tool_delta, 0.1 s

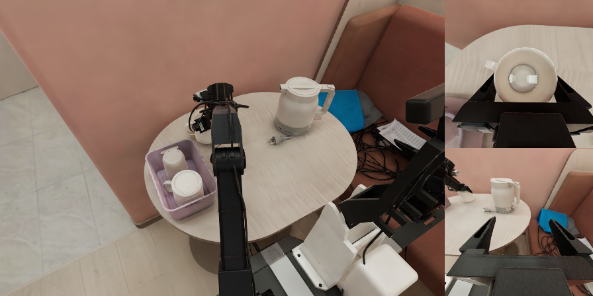R 537 501 465, -48 7 87, 88 -1 48, 101. L -67 612 643, -38 72 59, 84 0 54, 91. Camera 682, -1 76 65, 100 1 0

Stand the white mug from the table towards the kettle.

L505513470496500505458
